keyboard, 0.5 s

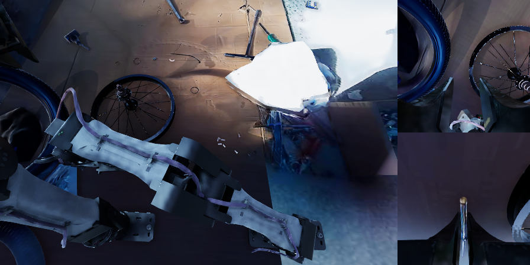R -198 542 122, -2 100 0, -5 0 100, 8. L -417 306 318, -23 87 44, 89 1 46, 35. Camera 559, -1 92 39, 100 1 0

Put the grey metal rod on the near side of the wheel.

R> f1 w1 z25
